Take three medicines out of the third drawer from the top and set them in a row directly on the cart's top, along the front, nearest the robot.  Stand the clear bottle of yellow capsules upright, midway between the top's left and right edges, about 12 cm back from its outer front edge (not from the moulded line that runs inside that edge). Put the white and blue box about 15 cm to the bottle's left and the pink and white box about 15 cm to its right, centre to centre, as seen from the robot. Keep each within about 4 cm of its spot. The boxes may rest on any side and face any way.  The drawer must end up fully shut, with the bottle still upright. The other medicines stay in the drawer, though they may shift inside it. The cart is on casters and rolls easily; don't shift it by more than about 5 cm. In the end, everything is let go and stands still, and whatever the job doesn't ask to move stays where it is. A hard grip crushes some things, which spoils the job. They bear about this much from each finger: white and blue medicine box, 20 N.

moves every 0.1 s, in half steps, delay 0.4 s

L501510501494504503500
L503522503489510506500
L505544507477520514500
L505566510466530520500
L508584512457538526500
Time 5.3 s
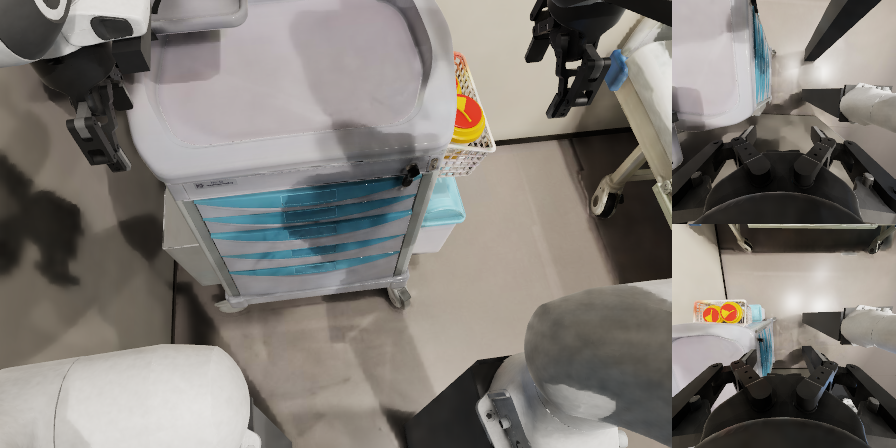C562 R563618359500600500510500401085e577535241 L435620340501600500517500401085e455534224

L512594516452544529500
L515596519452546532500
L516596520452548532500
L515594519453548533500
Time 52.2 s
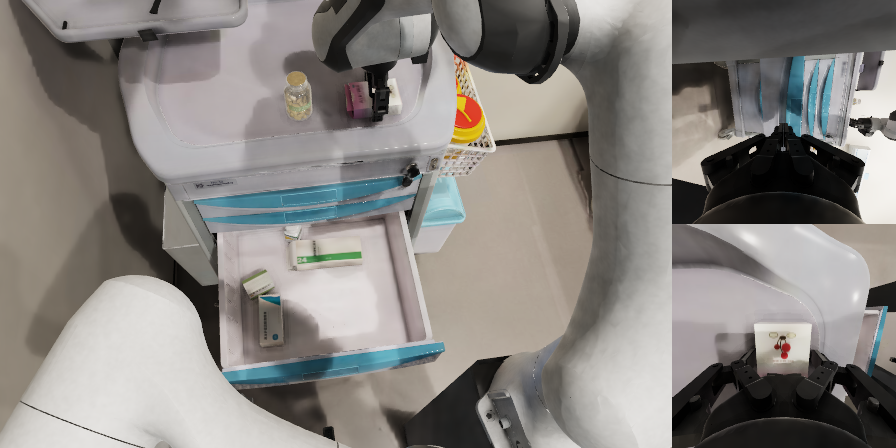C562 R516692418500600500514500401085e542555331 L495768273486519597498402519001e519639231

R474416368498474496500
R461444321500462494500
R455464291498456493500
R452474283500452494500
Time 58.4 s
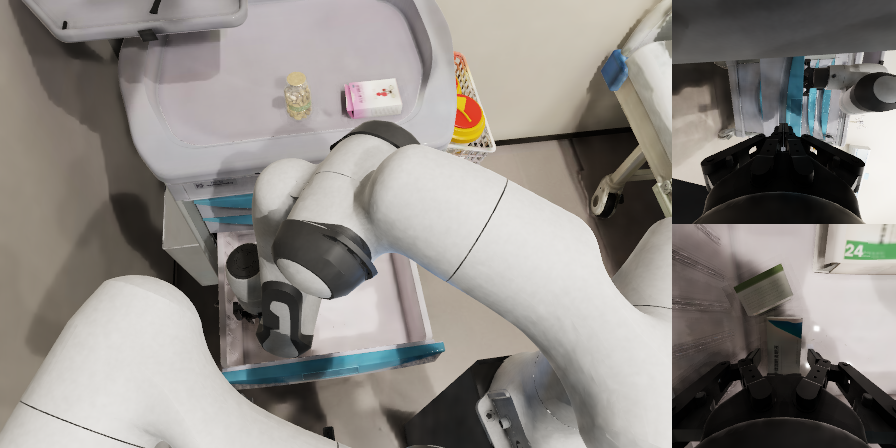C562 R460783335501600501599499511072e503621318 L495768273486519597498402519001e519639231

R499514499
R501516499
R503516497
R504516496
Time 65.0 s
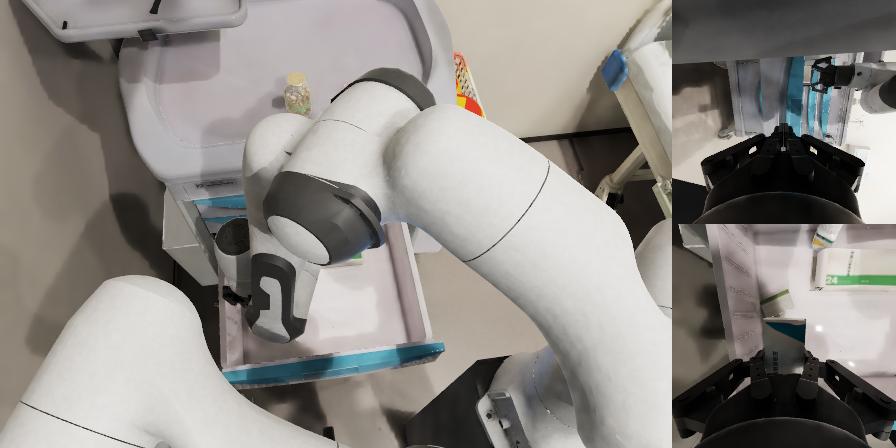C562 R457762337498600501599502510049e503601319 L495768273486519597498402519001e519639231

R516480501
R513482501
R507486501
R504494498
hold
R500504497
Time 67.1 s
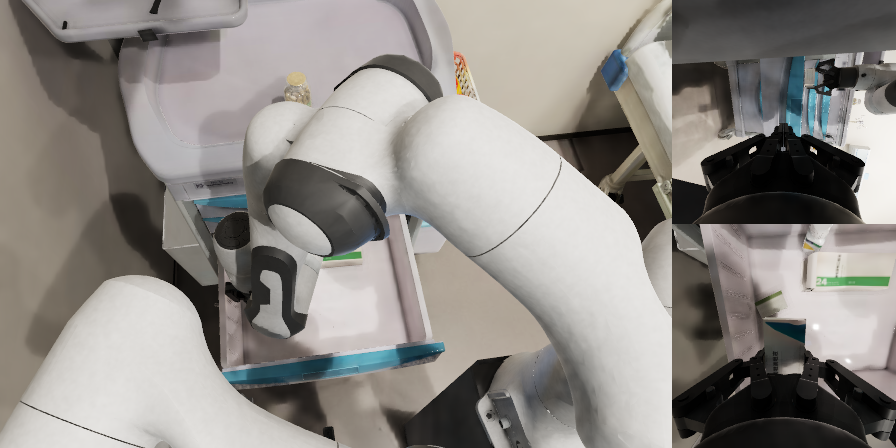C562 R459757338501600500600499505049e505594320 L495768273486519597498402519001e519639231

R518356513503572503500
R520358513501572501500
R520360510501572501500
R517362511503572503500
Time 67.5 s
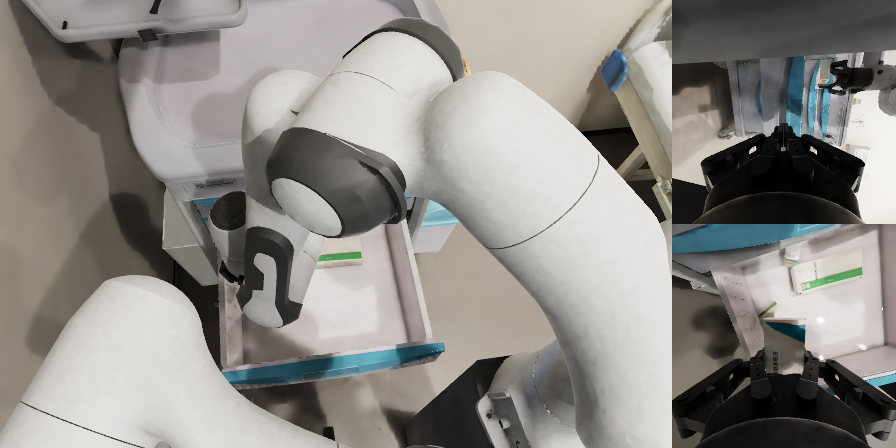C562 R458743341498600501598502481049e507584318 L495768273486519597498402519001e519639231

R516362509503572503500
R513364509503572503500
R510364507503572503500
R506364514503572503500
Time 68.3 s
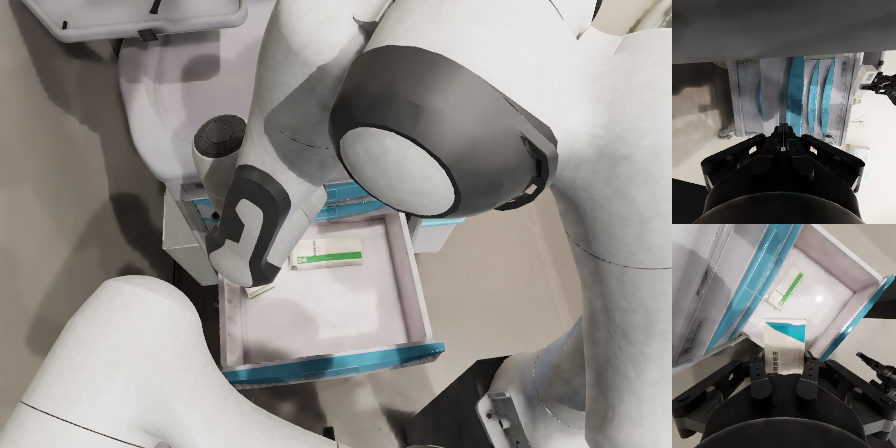C562 R462700349499600506560506420049e522551305 L495768273486519597498402519001e519639231

R449420627500554506500
R429460652500538506500
R416494667499524504500
R407526675499514504500
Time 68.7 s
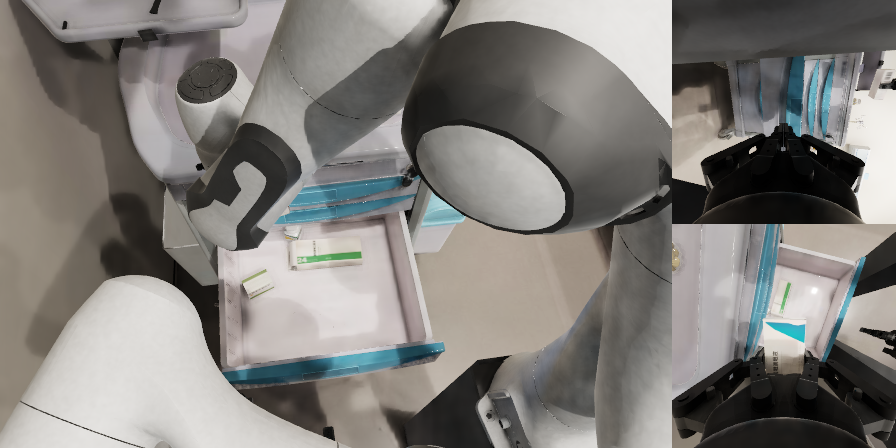C562 R463683355500600508534508406049e529543299 L495768273486519597498402519001e519639231

R402550679499508501500
R402558660
R403558642
R413564604496498504500
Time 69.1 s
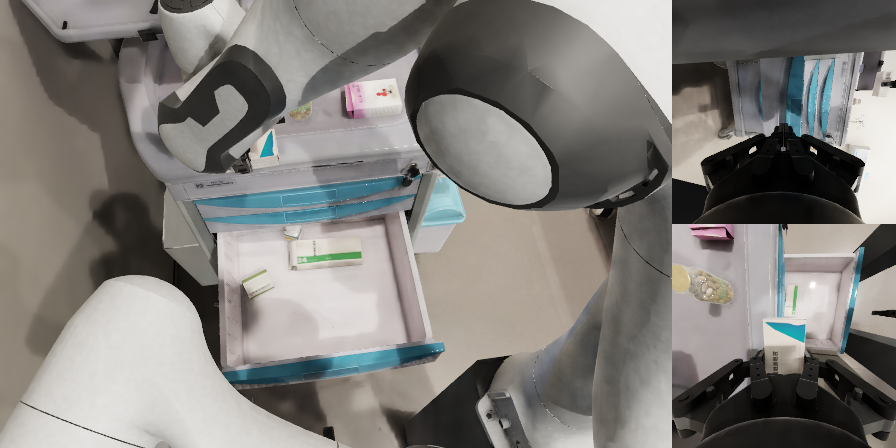C562 R459671376500600509516509402049e529544303 L495768273486519597498402519001e519639231

R423568576496496507500
R435572544496496507500
R447572522496496507500
R455560511496496507500
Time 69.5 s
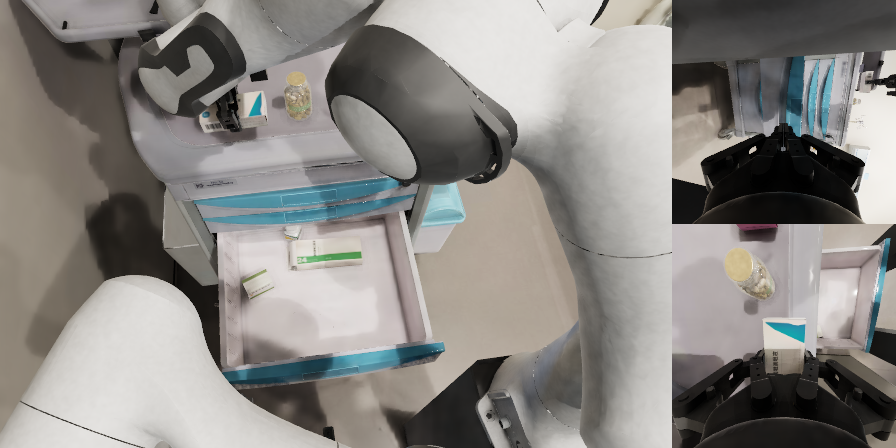C562 R452676399502599510513510401049e521557314 L495768273486519597498402519001e519639231

R459550503495498509500
R461532505496498510500
R462520506496498510500
R462514506499498510500
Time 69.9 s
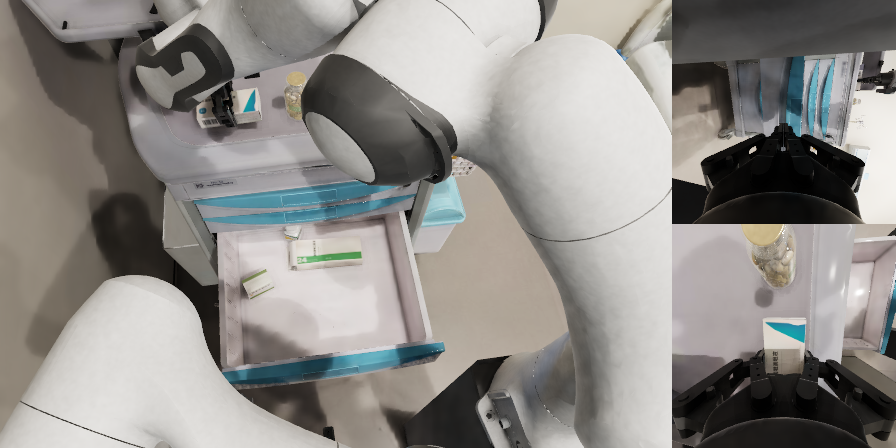C562 R448685406503599510513510401049e516568320 L495768273486519597498402519001e519639231

R463512504499498510500
R463514502498496509500
R465516500498496509500
R466516502498498509500
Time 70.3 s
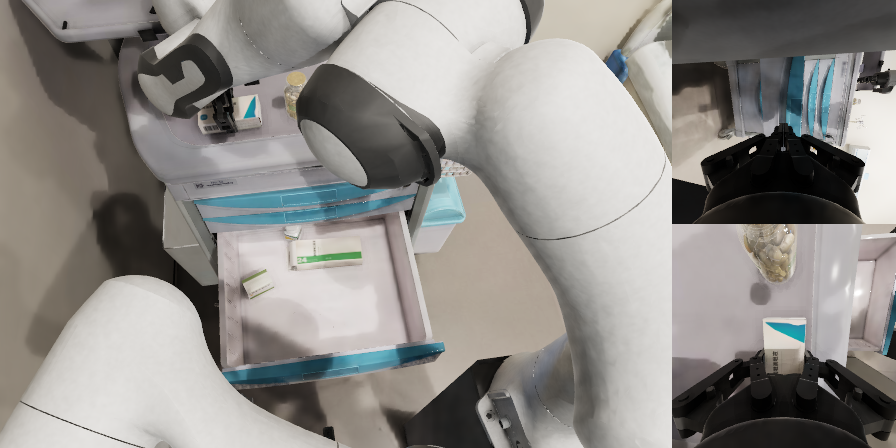C562 R448688406503599510513509401049e515571321 L495768273486519597498402519001e519639231

R466516502498498509500
R466516502498498509500
R466516502498498509500
R466516502498498509500
R466516502498498509500
R469514504498498509500
R478512504500498506500
R487508505
R493504505
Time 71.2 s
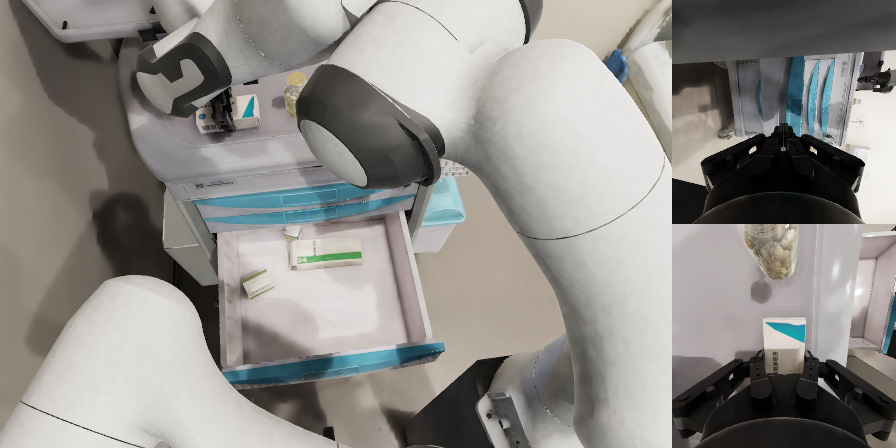C562 R446688406502600509513509401049e515571321 L495768273486519597498402519001e519639231

R496500502
R496498502
hold
hold
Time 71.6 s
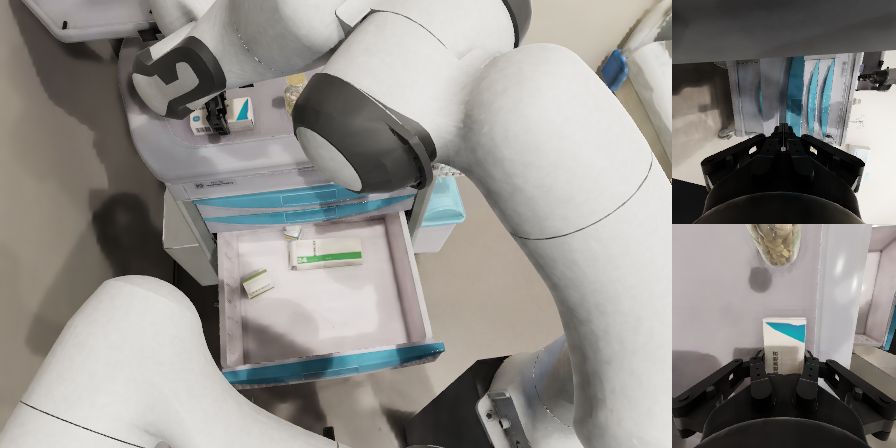C562 R443689406500600509514508401049e514573322 L495768273486519597498402519001e519639231

R499498501500500503523 L498498514
R499500501500500503523 L496498529
R499482499499500501522 L493496556
R500464494499500501510 L489496580
R502432486 L486498598e514484521
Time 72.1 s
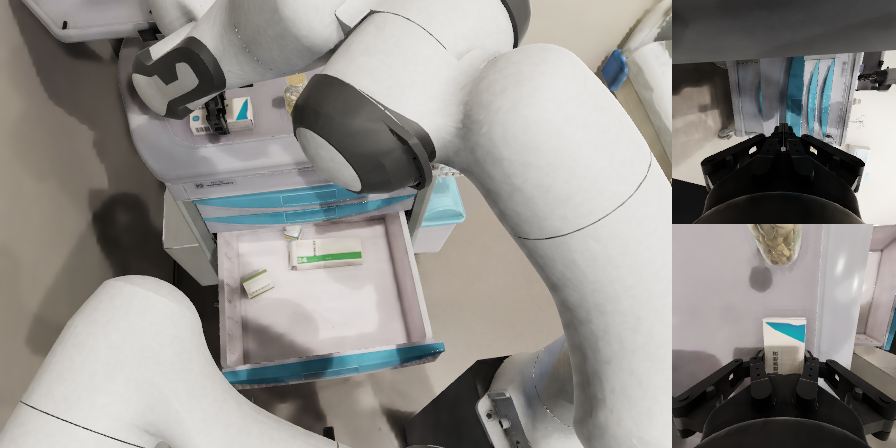C562 R443689407500600509514509401050e514574322 L495768273486519597498402519001e519639232

R509404476 L482498608496496499499e515484522
R526392439 L485498597
R545390406 L488496581
R565402370 L490498561496500496499
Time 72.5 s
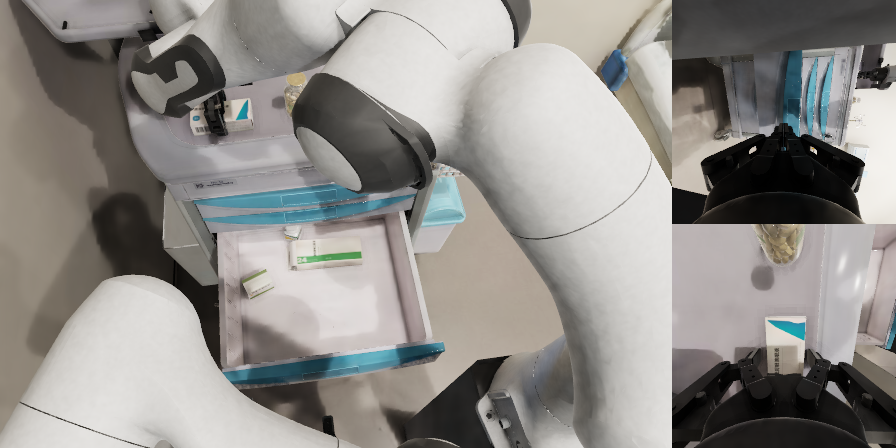C562 R442688408499600509513509401072e514573322 L494768280487517598499401517001e520639233

R582412345498500493500 L492500550496500496499
R591408344498500493500 L495502550496500496499
R597400353498502493500 L494502554494498497499
R596384374497504492507 L492502577496498496499
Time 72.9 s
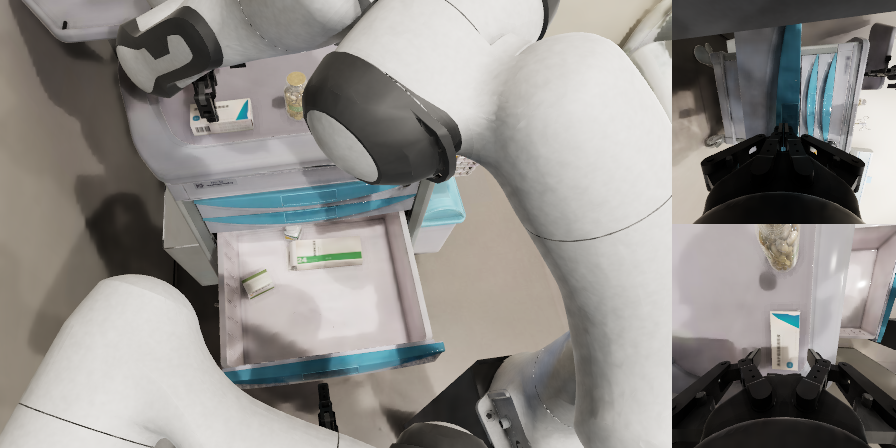C562 R441675404496600509514509401072e518564318 L492767295486517598499401517001e521638237

R594372394495504493507 L490502597
R588372412494504492511 L486502622
R579378428494504492505 L484504639
R568406446495504490506 L483504649
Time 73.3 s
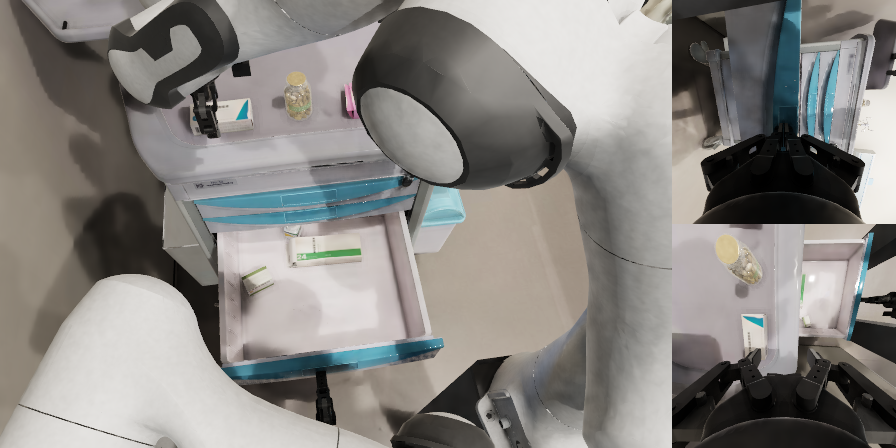C562 R447662385496600505515506401072e526548308 L490767301487517598499402517001e522638239

R559434456498504490500 L481504654
R547470470501504490500 L481504654e500524586
R540494477502506491500 L481504654e497524595
R536506481504506490500 L481506651
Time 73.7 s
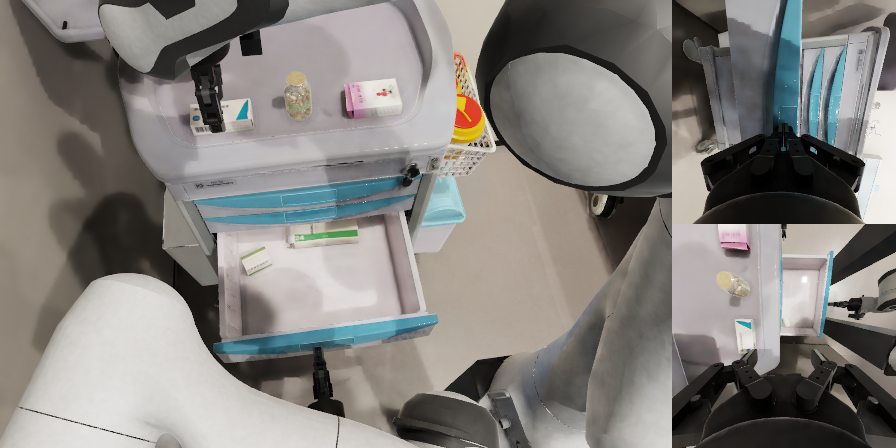C562 R454643374496600500516501401083e539537300 L488767316486519597498402519001e523638245

R535508483504504490500 L480508652
R533506484505504491500 L480510652
R532504486505504491500 L480512652
R531502487505504491500 L484512639
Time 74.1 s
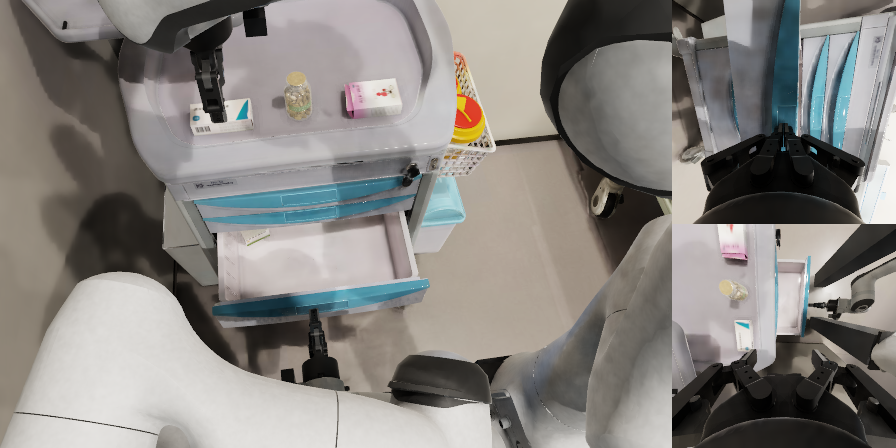C562 R456636372496600498516499401085e544534297 L486766337487520597499402520001e524640257

R531502487505504491500 L486512628
R531502487504504493500 L489512604
R531502487504504493500 L492512582
R531502487504504493500 L497512560
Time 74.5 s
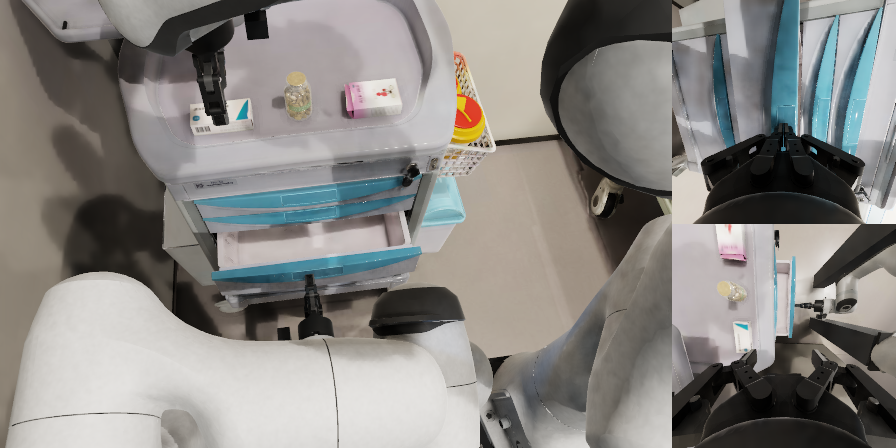C562 R457637371497600498516498401085e544534297 L483766357486520597498402520001e522640275

R531502487504504493500 L499512545e473508551
R531502487504504493500 L502512537e472506548
R528500487504504493500 L502512534
R519496488504502496500 L503512535
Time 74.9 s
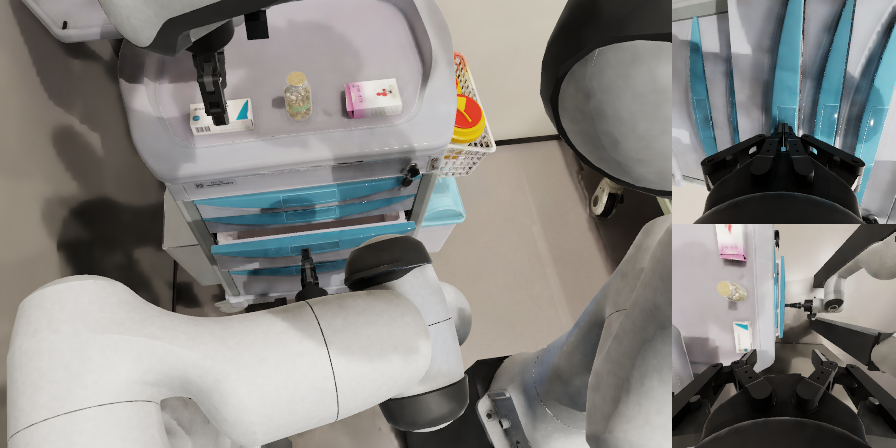C562 R457637371497600498516498401085e544534297 L480766372485520597496402520001e518639289

R511494491 L504508537
R507494495 L504506537e472500545
R506496500 L505506539e471498549
R504498501 L505506539
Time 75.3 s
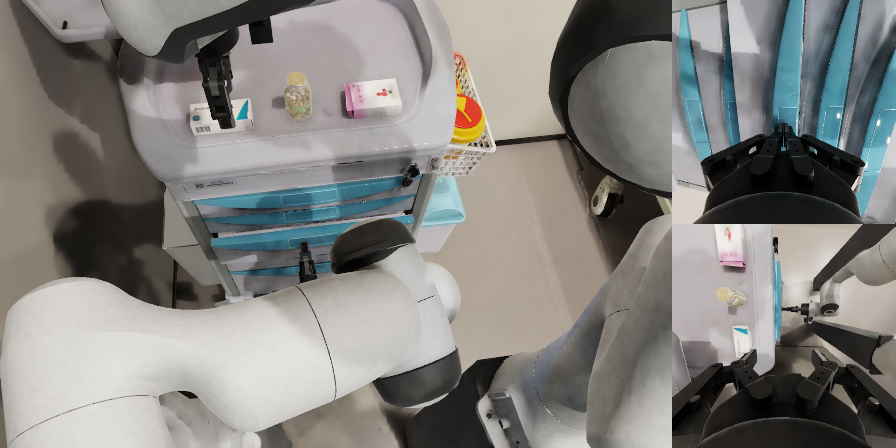C562 R460638370500600499514499401085e544534296 L479766376486520597496402519001e515639295

R503500503 L503506541
L506506532
L508506524e483500525
L509506517e485500519
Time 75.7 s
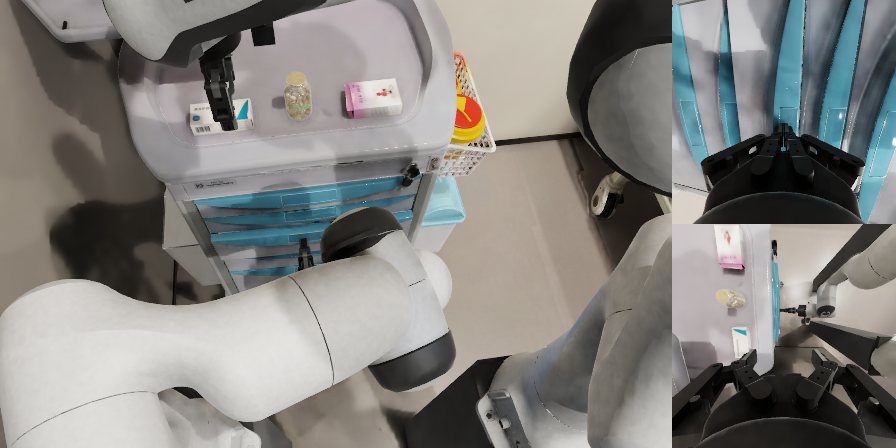C562 R460637369500600499514499401085e545533296 L479767379487519597497402519001e513639299

L509506517
L508506518
L508506518
L508506518
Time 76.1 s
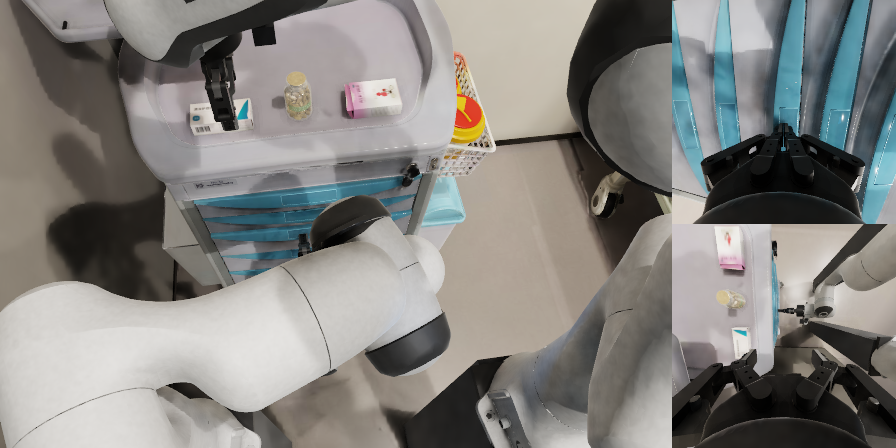C562 R461637369500600500514500401085e545533296 L478767381486519597496402519001e511639302

L508506518
L508506518
L508506518
L508506518
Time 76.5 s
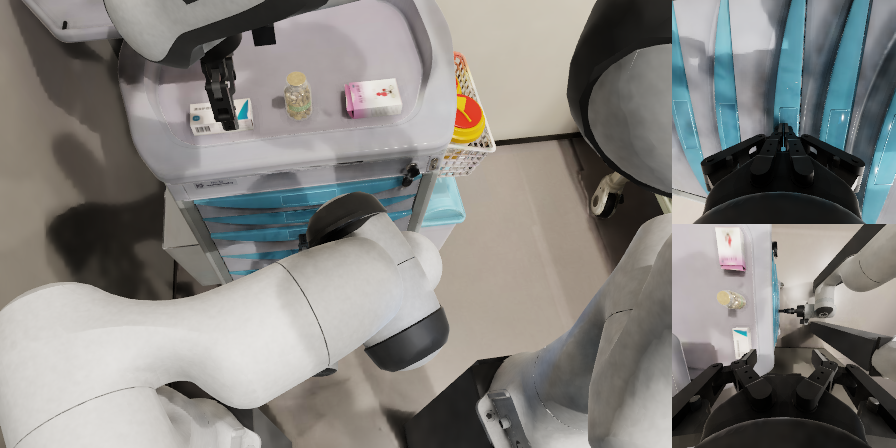C562 R461637370500600500514500401085e545533296 L478767381486519597496402519001e510638303

L508506518
L508506518
L511506499
L513506482
L517506448499502501522
L520502416500502503522e511492491
L521498391500502503540e515490484
L517494380500500503540
L511490402500500503540
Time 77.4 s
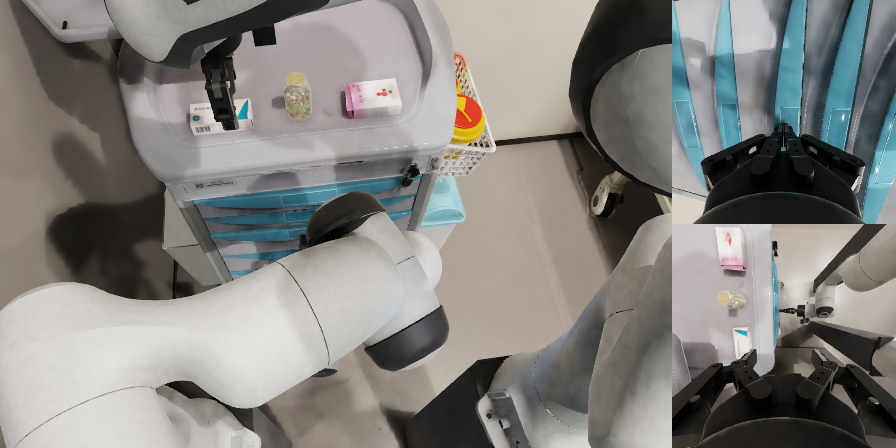C562 R461637370500600500514500401085e546533296 L479767380486520597496402519001e511638303

L505484426502498504540
L498478460503498503539
L495476482504496504528
L493476493504496504516
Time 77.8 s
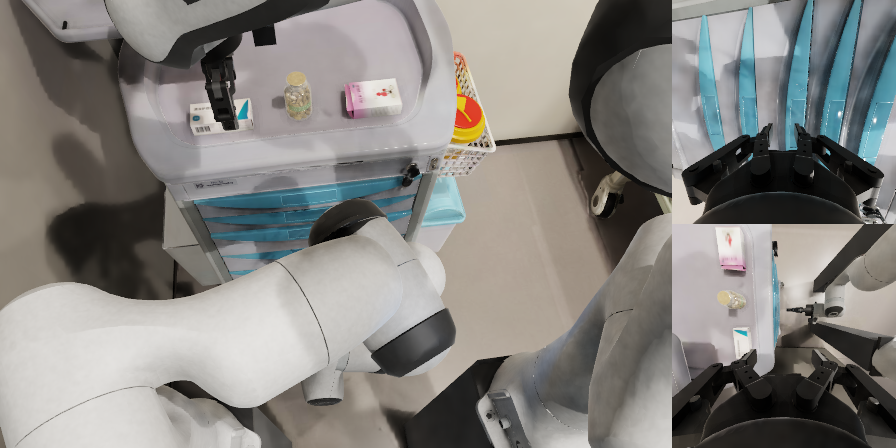C562 R461637370500600500514500401085e546533296 L483770365487521597496402520040e512639301

L493478496506496503505
L491480495504496504500
L491480495504496504500
L490482493504496504500
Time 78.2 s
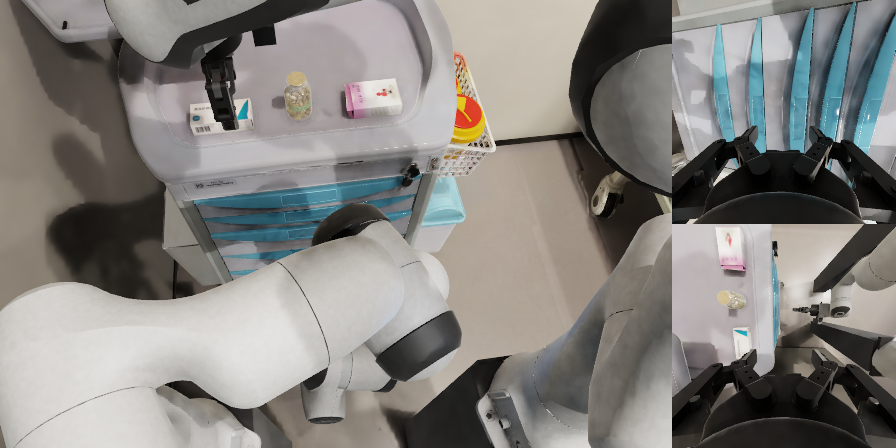C562 R461637370500600500514500401085e546533296 L484770359488522597497402521083e513638300

L491482495504496504500
L491482495504496504500
L491482495504496504500
L491482495504496504500
L491482495504496504500
L495484493
L500488494
L501492499
L500494500
